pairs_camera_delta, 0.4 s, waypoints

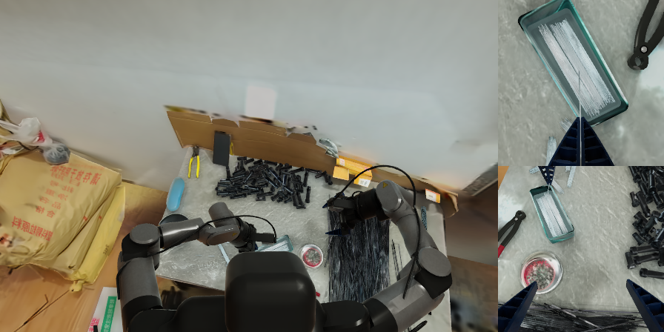R 292 199 1203, -60 39 70, 0 -87 49, 98. L 25 319 1261, 41 48 78, -9 87 -49, 1. Camera 1313, 2 -49 -87

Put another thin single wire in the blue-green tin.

R: position x=+0 y=+0 z=+0 | L: position x=+38 y=+4 z=+0 rotation rx=+0.2 ry=-5.7 rz=-11.4 grip=-1
